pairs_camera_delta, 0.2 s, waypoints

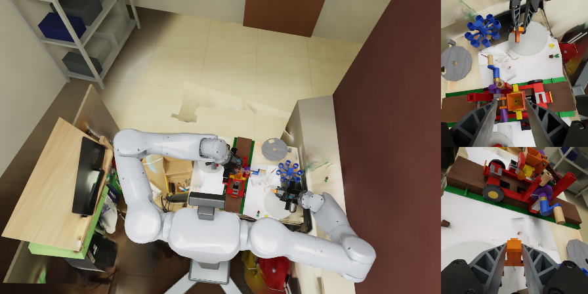R 282 226 1301, -62 -10 78, 21 -98 5, 15. L 80 105 1215, 47 40 79, -30 91 -28, 33. Camera 1355, 2 -48 -88

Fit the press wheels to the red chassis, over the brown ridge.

R: position x=-11 y=-6 z=-6 rotation rx=+3.8 ry=+1.0 rz=-1.6 grip=-15 | L: position x=+0 y=+0 z=+0 rotation rx=+0.1 ry=+0.0 rz=+0.0 grip=-1
